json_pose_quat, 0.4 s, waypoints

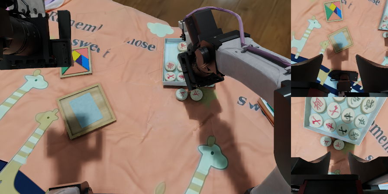R 335 -90 71, 35 10 -93, 29 -96 1, 46. L 279 245 291, 53 5 -85, 4 -100 -3, 87. Camera -3 3 718, 42 8 -91, 3 -100 -8
{"right": {"position": [0.335, -0.090, 0.071], "rotation": [0.023, -0.972, -0.146, -0.184], "gripper": 0.046}, "left": {"position": [0.279, 0.245, 0.291], "rotation": [0.021, -0.961, -0.016, -0.276], "gripper": 0.087}}

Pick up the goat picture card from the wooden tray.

{"right": {"position": [0.335, -0.089, 0.087], "rotation": [0.025, -0.970, -0.149, -0.189], "gripper": 0.045}, "left": {"position": [0.280, 0.245, 0.162], "rotation": [0.115, -0.922, -0.174, -0.327]}}
